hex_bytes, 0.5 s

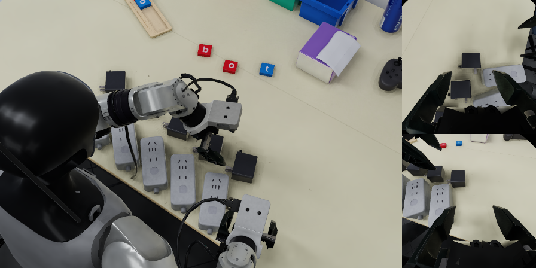R 98 902 359, 25 59 76, 95 0 -31, 71. L 51 876 505, 59 79 -15, -25 0 -97, 77. Camera 966, 0 85 52, 100 0 0

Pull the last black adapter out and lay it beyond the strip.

800800800800800800251800804803800800800109
